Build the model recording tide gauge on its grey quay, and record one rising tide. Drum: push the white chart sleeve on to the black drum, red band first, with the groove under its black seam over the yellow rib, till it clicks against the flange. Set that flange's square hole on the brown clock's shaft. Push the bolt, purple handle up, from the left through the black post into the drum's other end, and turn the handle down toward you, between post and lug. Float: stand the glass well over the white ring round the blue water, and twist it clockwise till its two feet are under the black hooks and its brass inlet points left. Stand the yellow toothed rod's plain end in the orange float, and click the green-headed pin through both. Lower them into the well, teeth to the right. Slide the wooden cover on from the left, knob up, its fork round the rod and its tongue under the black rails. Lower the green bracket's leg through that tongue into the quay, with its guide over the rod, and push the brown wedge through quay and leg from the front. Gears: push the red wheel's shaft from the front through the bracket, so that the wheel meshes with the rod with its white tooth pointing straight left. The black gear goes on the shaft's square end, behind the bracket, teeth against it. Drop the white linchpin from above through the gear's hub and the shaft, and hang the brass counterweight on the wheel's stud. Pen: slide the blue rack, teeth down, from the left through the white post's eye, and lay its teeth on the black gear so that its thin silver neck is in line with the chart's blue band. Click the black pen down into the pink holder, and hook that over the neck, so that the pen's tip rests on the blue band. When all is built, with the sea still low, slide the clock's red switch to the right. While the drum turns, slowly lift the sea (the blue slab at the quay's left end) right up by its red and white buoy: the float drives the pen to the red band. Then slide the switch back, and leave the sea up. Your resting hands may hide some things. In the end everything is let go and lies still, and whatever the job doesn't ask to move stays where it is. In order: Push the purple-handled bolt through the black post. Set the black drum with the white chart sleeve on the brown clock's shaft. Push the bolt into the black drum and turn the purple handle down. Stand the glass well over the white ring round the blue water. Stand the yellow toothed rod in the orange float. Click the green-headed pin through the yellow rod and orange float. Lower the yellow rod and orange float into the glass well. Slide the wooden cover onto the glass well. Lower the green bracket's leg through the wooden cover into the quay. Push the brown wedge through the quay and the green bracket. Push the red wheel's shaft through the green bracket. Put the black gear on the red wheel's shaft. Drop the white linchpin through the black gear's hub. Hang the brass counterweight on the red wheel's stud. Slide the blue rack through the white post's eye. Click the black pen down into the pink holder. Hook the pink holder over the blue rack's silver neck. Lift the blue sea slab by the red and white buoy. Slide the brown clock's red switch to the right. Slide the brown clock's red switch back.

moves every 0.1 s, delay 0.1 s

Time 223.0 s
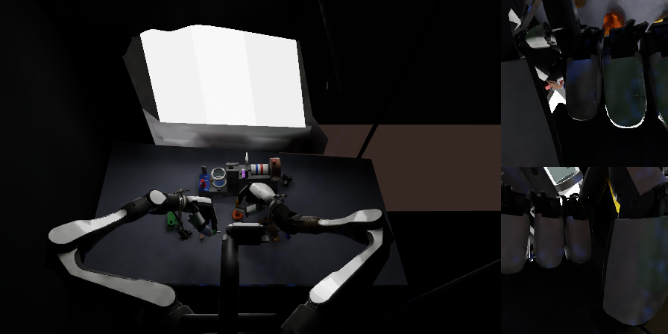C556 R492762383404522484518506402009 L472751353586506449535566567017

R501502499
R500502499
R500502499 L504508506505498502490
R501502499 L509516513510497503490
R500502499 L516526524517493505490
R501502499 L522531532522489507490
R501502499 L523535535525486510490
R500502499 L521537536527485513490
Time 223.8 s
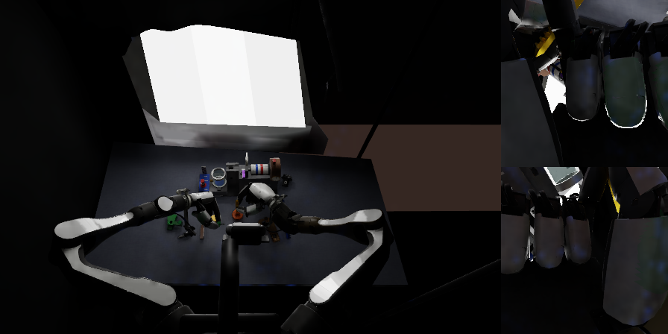C556 R492762383404522484518506402009 L476761366590529467518545587017

R500502499 L513534529523481516490
R500502499 L506532522521481519490
R501502499 L503525512515483517490
R501502499 L503521506512485515490
R500502499 L514515503506492507490
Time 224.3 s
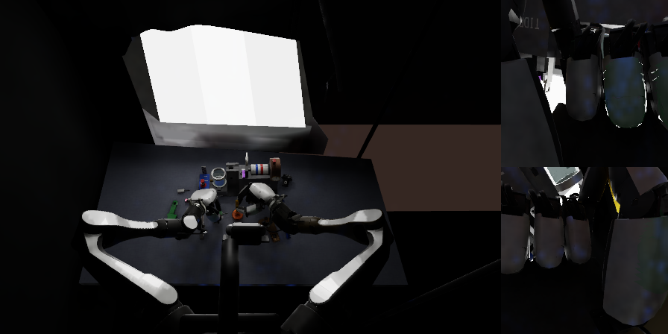C556 R492762383404522484518506402009 L475775382578561512480507598017

R501502499 L524513501502497501490
R500502499 L520508499
R500502499 L510503500
R501502499 L505501499
R500502499
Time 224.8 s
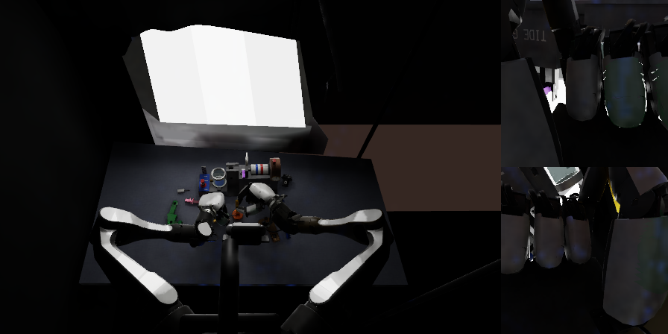C556 R492762383404522484518506402009 L482779381576563517476503597017

R501502499
R501502499
R500502499
R500502499
R501502499
R501502499
R501504496
R501505494
R501505494
R500505495
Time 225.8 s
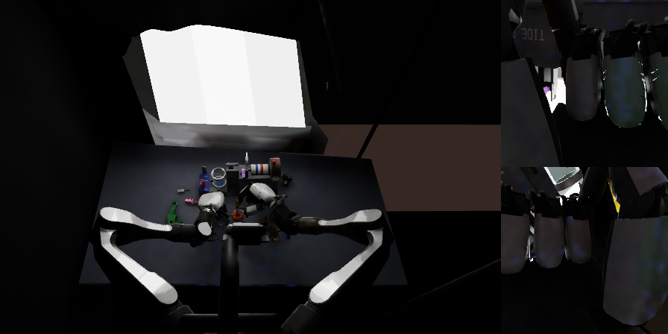C556 R493762382404522484518507402009 L482779382576563518475503597017

R500505495
R500505495
R500505495
R500505495
R500505495
R500505495
R500505495
R501507495
R503509495
R503509495
R502509495
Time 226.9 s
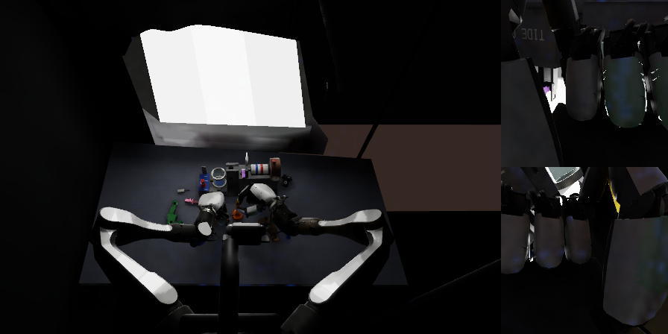C556 R493762382403521485517508402009 L482779382576563518475503597017

R501509495498499498496
R502509495498499497496
R501509495498499497496
R501509495498499497496
R501509495498498497496
R501508495498498497496
R502511494498499497496
R502513494498499497496
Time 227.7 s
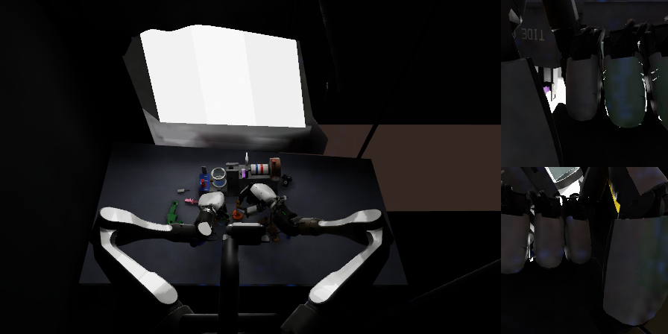C556 R493762382403521485517508402009 L482779382576563518475503597017

R502512494498499497496
R502512494498498497496
R502512494498498497496
R502512494498499497496
R502512494498499496496
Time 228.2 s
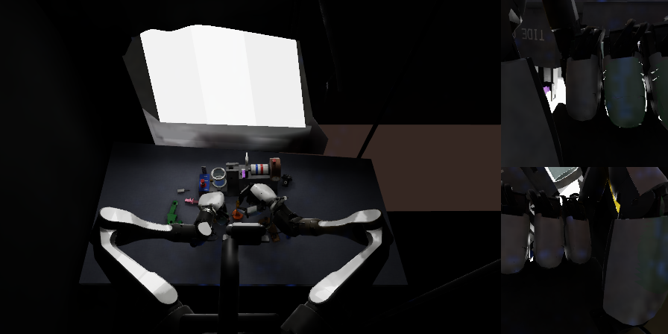C556 R493762382403520485517509402009 L482779382576563518475503597017

R502512494498499496496
R502512494497499496496
R502512494497498496496
R502512494498498496496 L501499501
R502512494498498496496 L503499502
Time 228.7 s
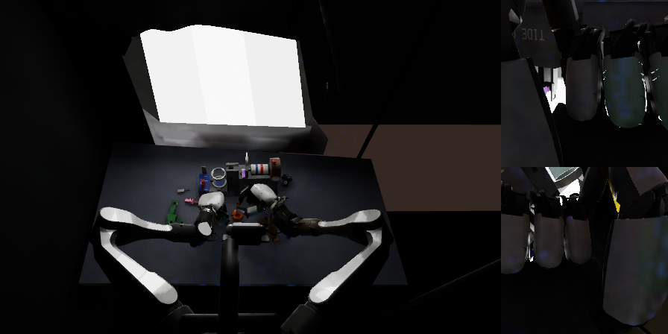C556 R493762382403520485517509402009 L482779382576563518475503597017

R503512494497499496496 L504499503
R503512494497499496496 L504499502
R502512494497498496496 L505500500
R502512494498498496496 L505501499
R502512494498498496496 L505501500
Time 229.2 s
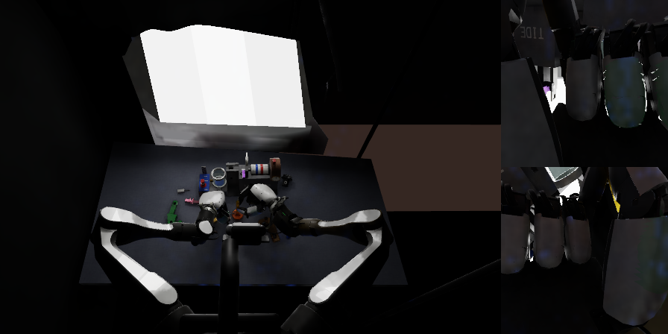C556 R493762382403520485517509402009 L482778383575563518475502597017

R503512494497499496496 L504500500
R503512494497499496496 L504500500
R502512494497499496496 L504500500
R502512494497498496496 L503500500
R502512494498498496496 L502499501
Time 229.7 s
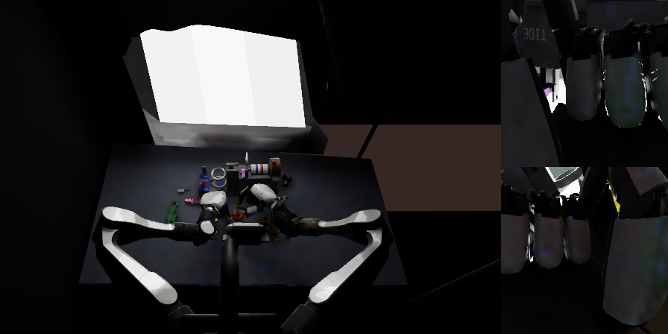C556 R493762382403520485517509402009 L483779383575563518475502597017

R503512494498498496496 L502500501
R502512494497498496496 L502500500
R502512494497499496496
R503512494497499496496
R502512494497498496496
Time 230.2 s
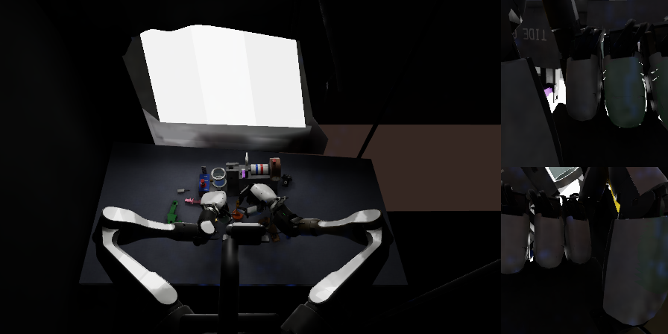C556 R493762382403520485517509402009 L483779383575564518474502597017

R502512494498498496496
R502512493498498496496 L498500500
R502512493497498496496 L495500500
R502512494497499496496 L492500499
R503512494497499496496 L490500499
R502512493498498496496 L490500498
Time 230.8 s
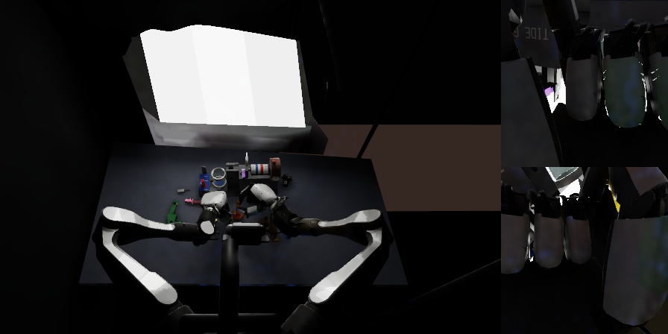C556 R493762382403520485517509402009 L484779383576562518475502597017

R502512493498498496496 L492500498
R502512494497498496496 L494501498
R502512494497498496496 L497501497
R502512494497498496496 L497501497
R502512494497498496496 L497500498
R502512494497498496496 L497500498
R503512494498498496496 L498500498
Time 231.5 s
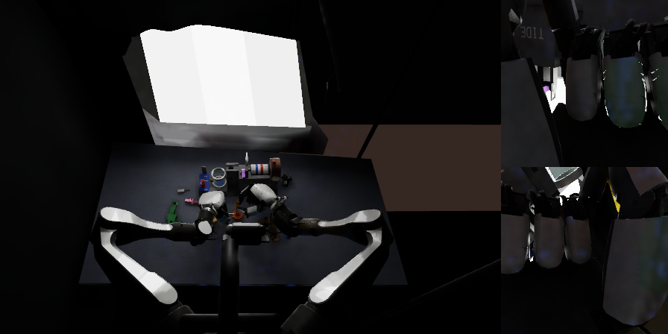C556 R493762382403520485517509402009 L482779383576563518475502597017

R502512494498499496496
R502512494497499496496
R502512493497498496496
R502512493497498496496
R503512494497498496496 L502499499
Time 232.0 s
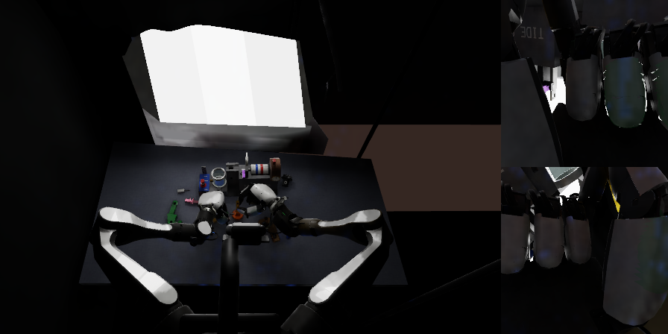C556 R493762382403520485517509402009 L482778382576563518475502597017

R503512494497498496496 L505498498
R502512494497498496496 L506499499
R502512494497499496496 L506499501
R503512494497499496496 L506499502
R502512493498498496496 L506500501
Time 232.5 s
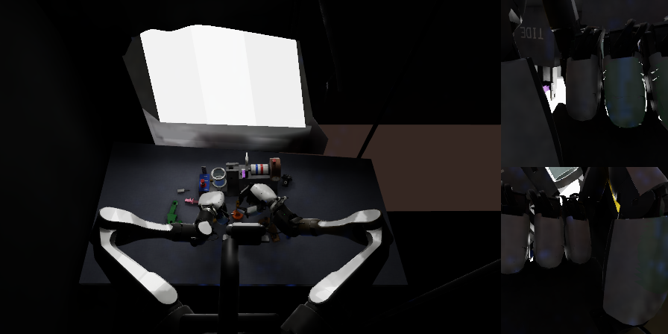C556 R493762382403520485517509402009 L482778382575563518475502597017

R502512493498498496496 L505500501
R502512494497498496496 L505500502
R503512494497498496496 L505499502
R503512494498498496496 L505499502
R502512494498499496496 L504499501
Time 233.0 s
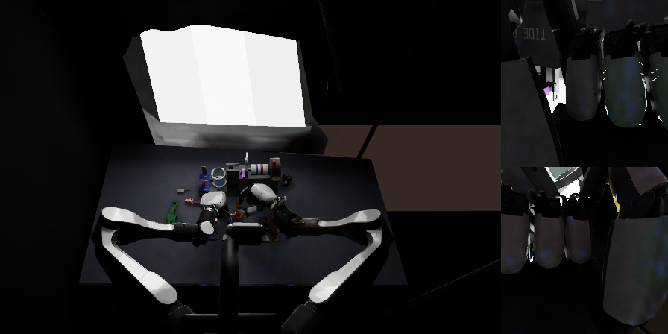C556 R493762382403520485517509402009 L483778382575564518474502597017

R503512494497499496496 L503499501
R502512493497498496496 L503499501
R503512494497498496496 L503499501
R503512494497499496496 L502499501
R503512494497499496496 L502499500
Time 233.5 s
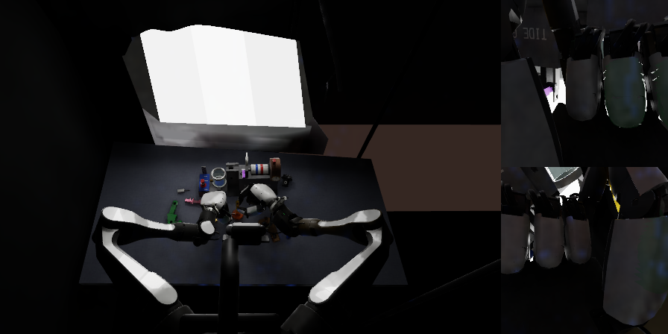C556 R493762382403520485517509402009 L483778382575564519474502597017

R502512493498498496496
R503512494498498496496
R503512494497498496496
R503512494497499497496 L502500500
R503512494497499496496 L503501499
R502512494497498496496 L504500499
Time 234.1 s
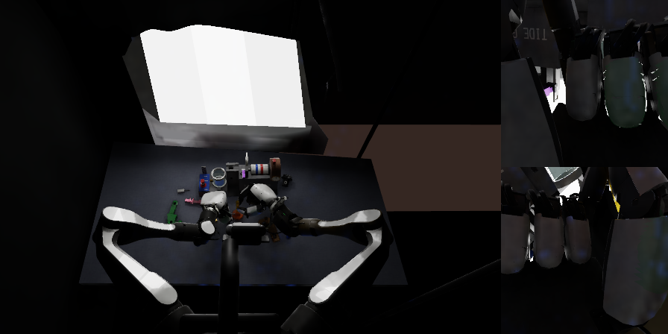C556 R493762382403520485517509402009 L484779382575564519474502597017

R502512494498498496496 L505500498
R503512494498498496496 L505500498
R503512494497499496496 L506499497
R503512494497499496496 L505499497
R502512494498498496496 L504500497
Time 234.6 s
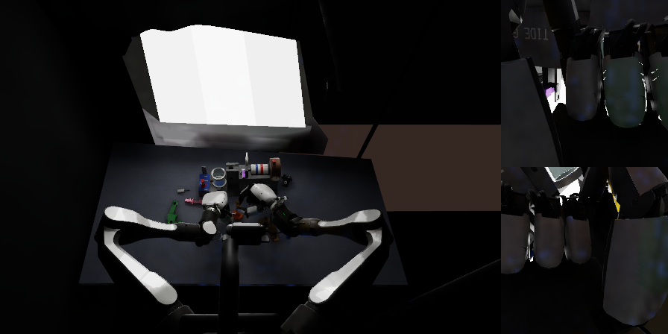C556 R493762382403520485517509402009 L485778383574564519473501596017

R502512494498498496496 L504500497
R503512494497499496496 L504500497
R503512494497499496496 L504499497
R502512494498498496496 L503499497
R502512494498498496496 L503500498
R503512494497499496496 L503500498
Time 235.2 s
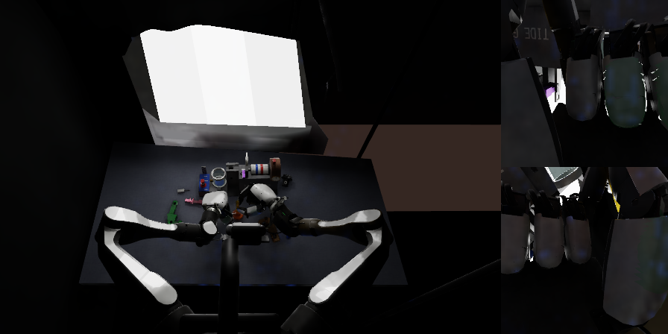C556 R493762382403520485517509402009 L485778383574564520473501596017

R503512494497499496496 L503500498
R502512494497498496496 L503500498
R502512494498498496496 L502500498
R503512494498498496496 L502500498
R503512494497499496496 L502500499
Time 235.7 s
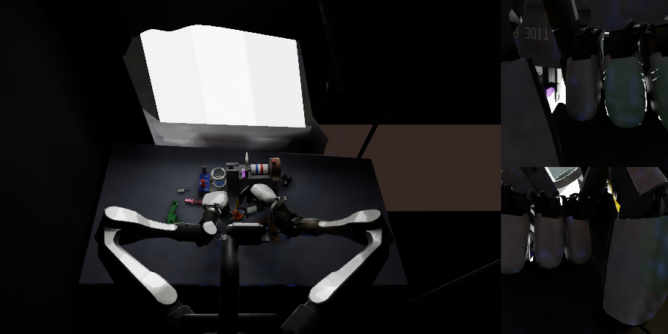C556 R493762382403520485517509402009 L485778382574564520473501596017

R503512494497499496496 L500500500
R503512494497499496496
R503512494498499496496
R503512494498498496496
R503512494497498496496 L500501501
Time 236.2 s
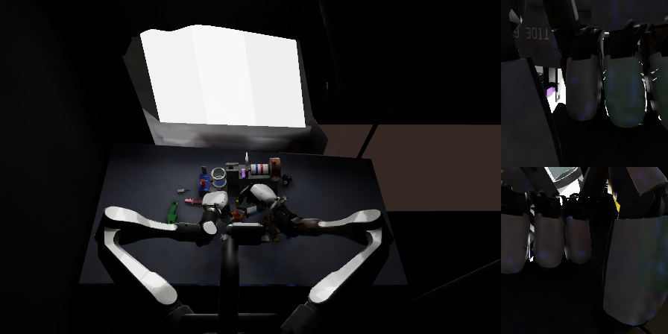C556 R493762382403520485517509402009 L485778382575564519474502596017

R503512495497499496496 L501502502
R503512495497499496496 L501501502
R503512495497499496496 L502501501
R503512495498499496496 L502500500
R503512494498499496496 L503500500
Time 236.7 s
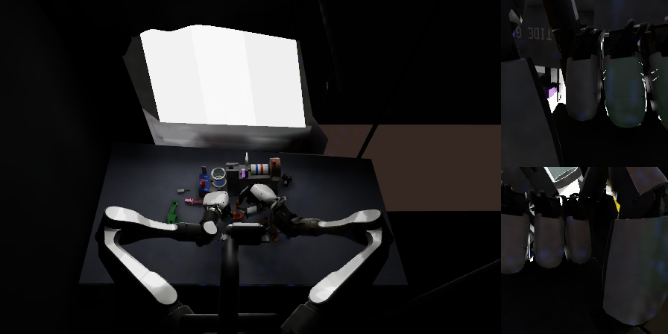C556 R493762382403520485517509402009 L486778382575564519474502597017

R503512494497499496496 L503500500
R503512495497499496496 L502500500
R503512495498498496496
R503512494498498496496
R503512495497499496496
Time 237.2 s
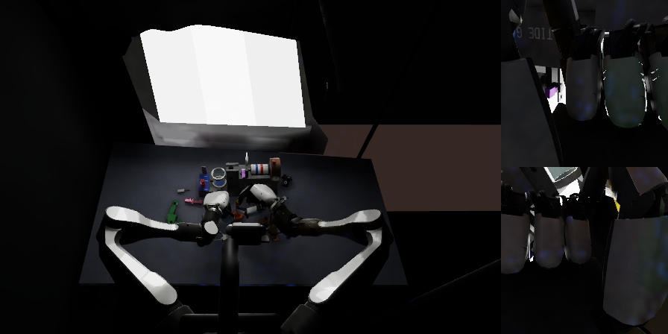C556 R493762382403520485517509402009 L486778382575564519474501597017

R503512495497499496496
R503512495497499496496
R503512495498499496496
R503512495498499496496
R503512494498499496496 L501501501
R503511495498499496496 L501502501
R503512495497499496496 L501501501
R503512495497499496496 L500500500
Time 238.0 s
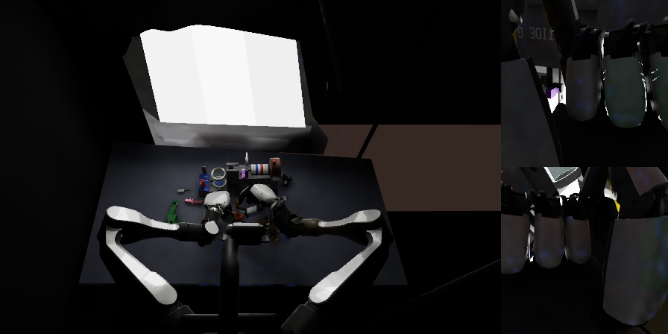C556 R493762382403520485517509402009 L487778383575564519474502597017

R503512494498498496496
R503512494498498496496
R503512495497499496496
R503512495497499496496 L501500500
R503512495497499496496 L502500499
R503512495498499496496 L503500499
R503512494498498496496 L504499499
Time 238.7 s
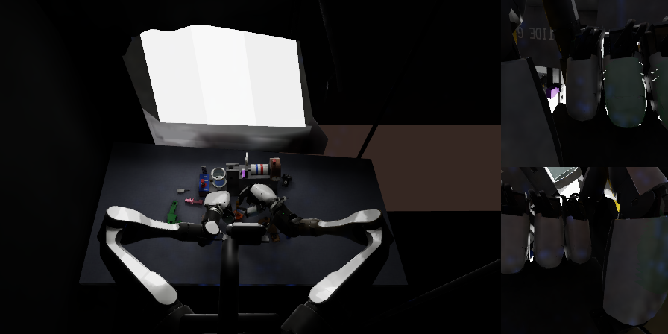C556 R493762382403520485517509402009 L487778383574564519474501596017

R503512494497498496496 L505499498
R503512495497499496496 L505499498
R502512495497499496496 L505499498
R502512495498499496496 L505500498
R502512494498499496496 L505500498
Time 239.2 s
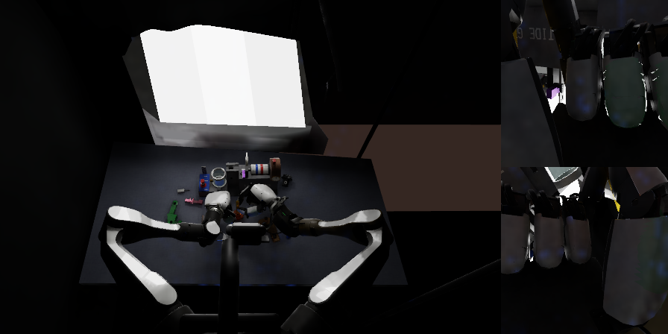C556 R493762382403520485517509402009 L487778382574565520473501596017

R502512494498498496496 L504499498
R502512494498498496496 L504499499
R502512494497499496496 L504500499
R502512495497499496496 L504500499
R502512494498498496496 L504499499
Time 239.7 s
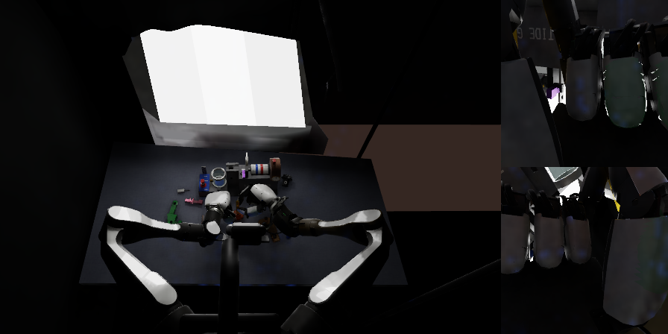C556 R493762382403520485517509402009 L487778382574565520473501596017

R502512494498498496496 L501500499500501499518
R502512494498498496496 L498500500500501499518
R502512494497499496496 L496500501500501499510
R502512494497499496496 L491502501499499502507
R502512494498498496496 L487504502499498503505
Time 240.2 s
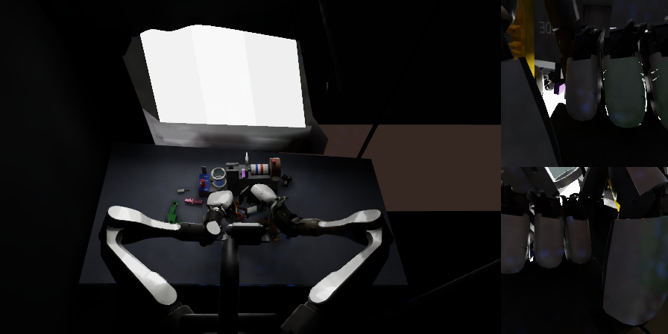C556 R493762382403520485517509402009 L490777382577561518476502597023

R502511494498498496496 L486504503500497503500
R502512494498498496496 L485504504500497504500
R502512495498499496496 L485504503500498504500
R502512495497499496496 L486504503500497503500
R502512494497498496496 L487504504500497503500
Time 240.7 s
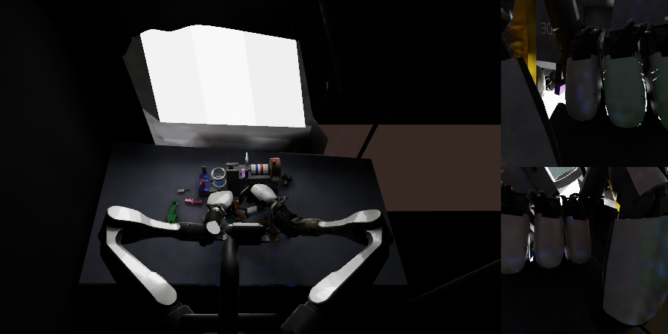C556 R493762382403520485517509402009 L490777382577561517476502597024

R502512494498498496496 L489503503500498503500
R502512494498498496496 L492503502
R502512494497499496496 L494503501
R502512495497499496496 L495503500
R502512494498498496496 L495503501
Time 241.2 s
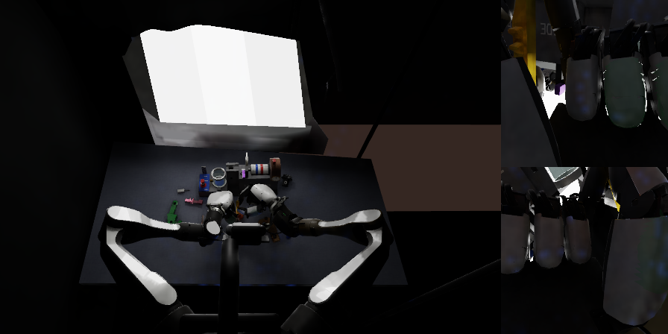C556 R493762382403520485517509402009 L490777382577562517477502597024

R502512494498498496496 L496503500
R502512494498498496496 L497502500
R502512495497499496496 L491501500
R502512495497499496496 L485501499
R502512494497499496496 L487501499
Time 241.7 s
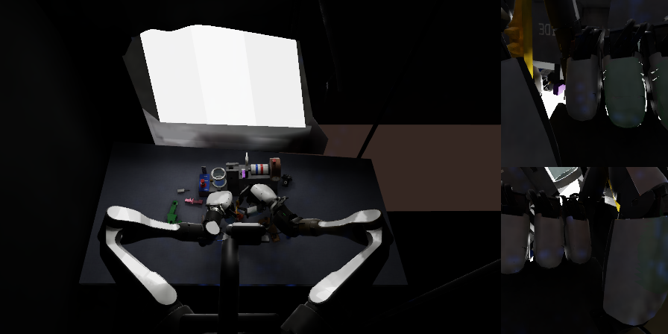C556 R493762382403520485517509402009 L489777382576562517476502597024

R502512494498498496496 L489500500
R502512494498498496496 L495496502
R502512494498498496496 L498493503503502497500
R502512494497499496496 L499492503503502497500
R502511495497499496496 L498493503502501498500
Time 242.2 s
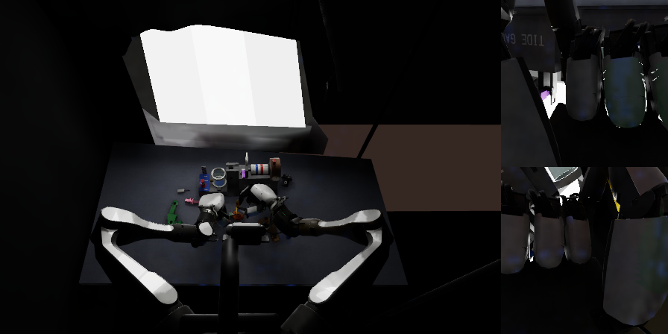C556 R493762382403520485517509402009 L481780381574565518474504596024

R502511494498498496496 L502492503502501498500
R502512494498498496496 L508493503502502498474
R502512494498498496496 L513495502502502497474
R502512494498498496496 L513495502503502497485
R502512494497499496496 L511494503503502498500
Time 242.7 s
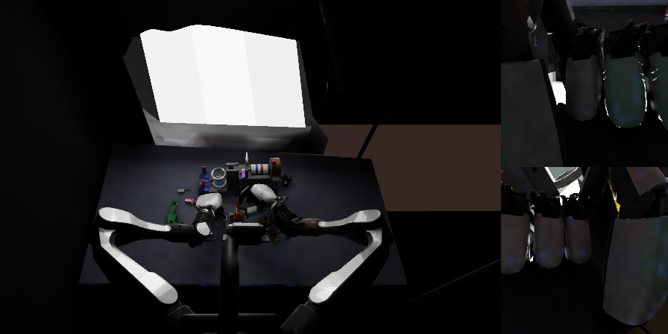C556 R493762382403520485517509402009 L479780381574565518473504596001

R502512495497499497496 L510493503502502498500
R502511494498498496496 L510492504502502497500
R502512494498498496496 L510492504502502497500
R502512494498498496496 L509492504503502497500
R502512494498499496496 L507494503
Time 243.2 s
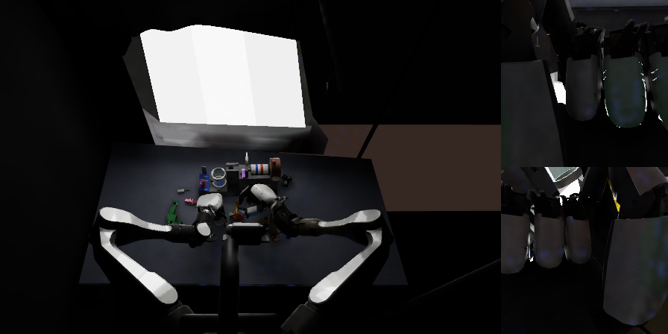C556 R493762382403520485517509402009 L480780381574564518474503597000

R502512494497499496496 L504497501
R502511494497499496496 L503498500
R502512494498498496496 L502499500
R502512494498498496496
R502512494498498496496
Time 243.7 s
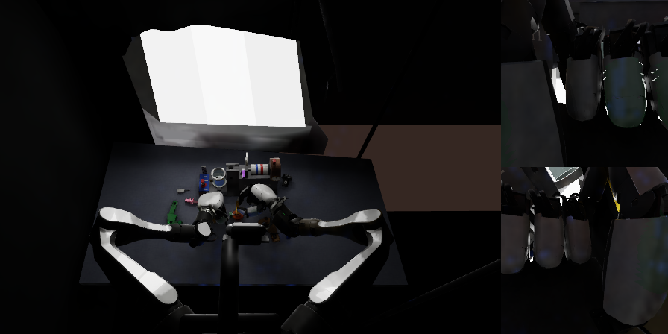C556 R493762382403520485517509402009 L481779382575563518475502597000

R502512494497498496496
R502512494497499496496
R502512494497499496496 L500500500500500500530
R502511494498498496496 L500500500500500500530
R502512494498498496496 L500500500500500500524
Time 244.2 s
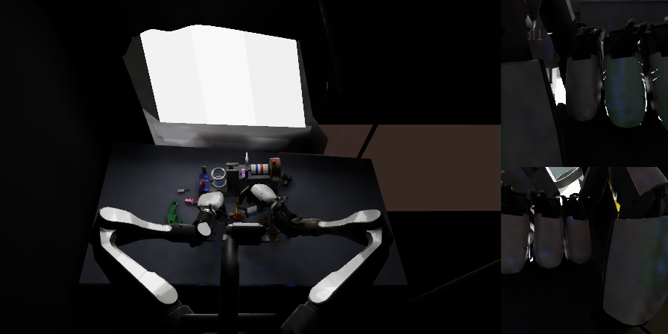C556 R493762382403520485516508402009 L481779382575563518475502597007

R502512494498498496496 L500500500500499500514
R502512494498498496496 L500500500500500500509
R502512495497499496496 L500500500500500500507
R502512495497499497496 L499500500500500501505
R502511494497498496496 L499500500500500501505
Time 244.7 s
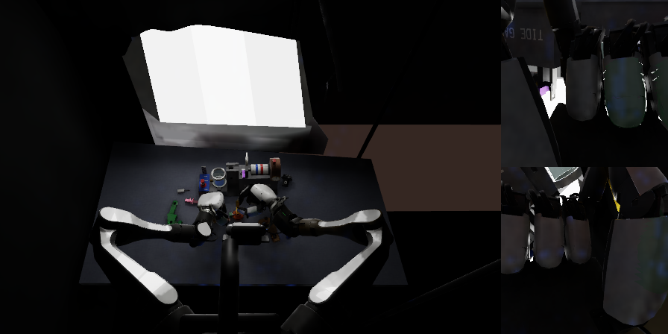C556 R493762382403520485517509402009 L481779382576563518475502597023

R502512494498498496496
R502512494498498496496
R502512494498499496496
R502512494497499496496
R502512494497499496496 L504499501
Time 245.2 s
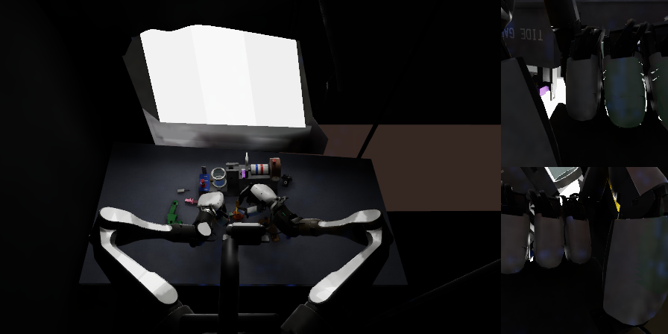C556 R493762382403520485517509402009 L481779382575563518475502597024

R502512494498498496496 L507499502
R502511494498498496496 L509499502
R502512494498498496496 L509500501
R502512494498498496496 L508500502
R502512494497499496496 L508500502
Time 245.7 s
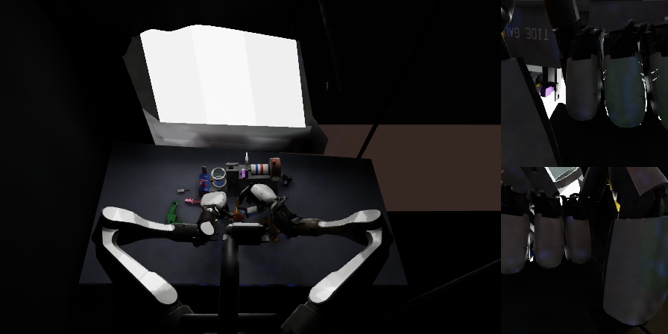C556 R493762382403520485517509402009 L484779382575563518475502597024

R502512494497499496496 L506500501
R502511494498498496496 L503500501
R502511494498498496496 L500501501
R502512494498498496496
R502512494498498496496
R502512495497499496496
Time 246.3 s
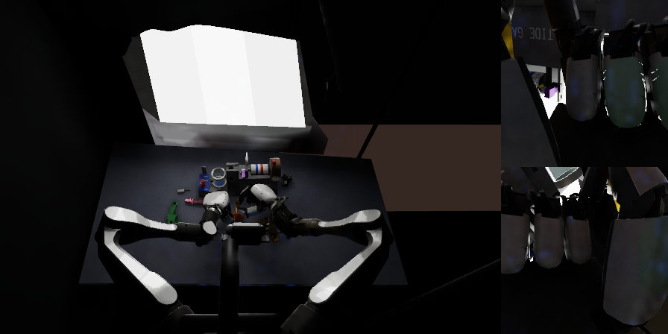C556 R493762382403520485517509402009 L486779382575563518475502597024

R502512495497499496496
R502512494498498496496
R502511494498498496496
R502512494498498496496
R502512494497498496496 L501500500500500500491
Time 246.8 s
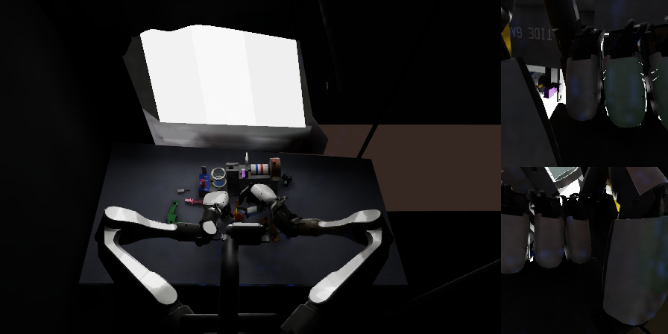C556 R493762382403520485517509402009 L486779382575563518475502597024

R502512494497499496496 L501500500500500500491
R502511494497499496496 L501499499500500500486
R502511494498498496496 L501499500500500500489
R502512494498498496496 L501499500500500500494
R502512494498498496496
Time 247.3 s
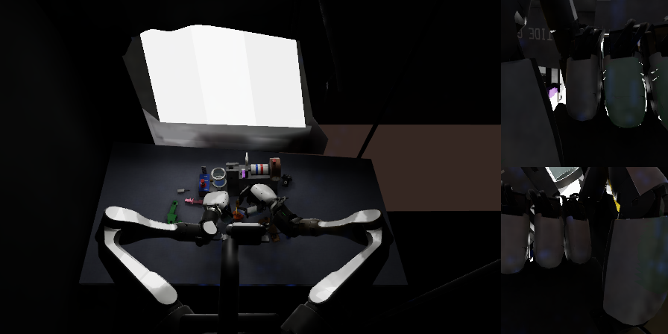C556 R493762382403520485517509402009 L486779382575563518475502597012

R502512494497498496496
R502512495497499497496
R502511494497499497496
R502511494498498496496
R502512494498498496496
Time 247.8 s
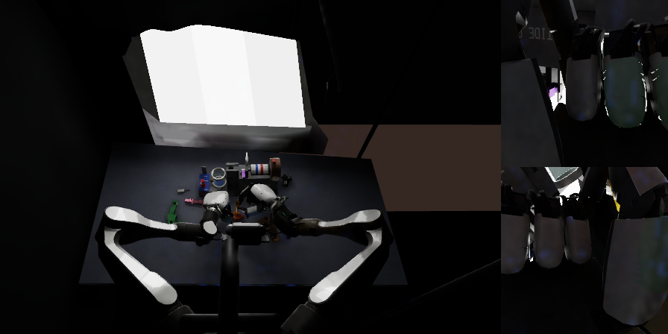C556 R493762382403520485517509402009 L486778383575563518475502597011

R502512494498498496496
R502512494497499496496 L499501498500500500520
R502512494497499496496 L498501497500500500520
R502512494498498496496 L498500495500499500514
R502511494498498496496 L497499493500499500509
R502511494498498496496 L498497494500500500507
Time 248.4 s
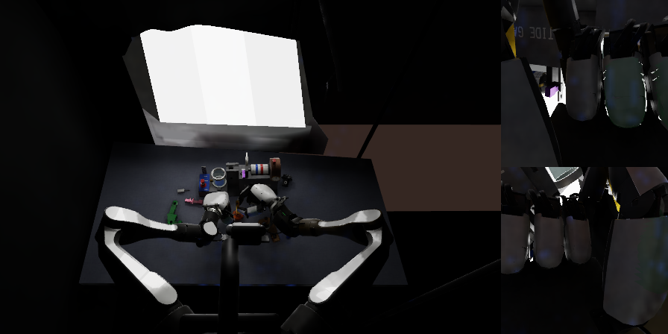C556 R493762382403520485517509402009 L486778381575563519475502597021

R502512494497499496496 L499496496500500500505
R502512494497499496496 L500495497500500500505
R502512494498498496496 L500496497
R502511494498498496496 L500496497
R502512494498498496496 L499497497
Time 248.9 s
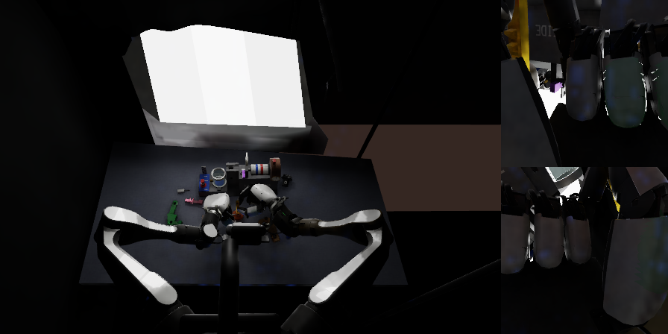C556 R493762382403520485517509402009 L487777379576563518475502597023

R502512494498498496496 L499498496
R502511494497499496496 L498499495
R502512494497499496496 L498500495
R502512494498498496496 L499500495
R502512494498498496496 L499496497
